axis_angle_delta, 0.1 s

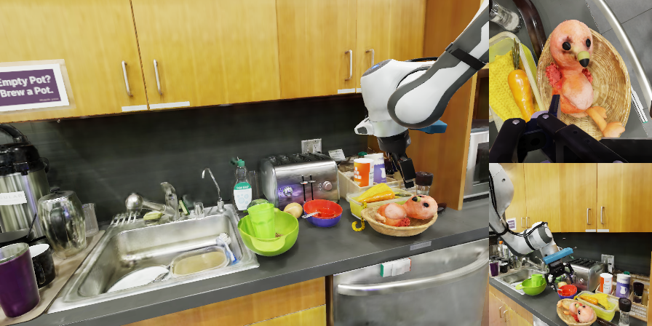R 403 -109 202, 1 -41 -91, -78 57 -27, 88. Camera -31 577 440, 90 -38 -21, -40 -91 -9

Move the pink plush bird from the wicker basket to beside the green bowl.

position: 2.0 -2.0 -3.3; rotation: -0.22 -0.04 0.97 9.4
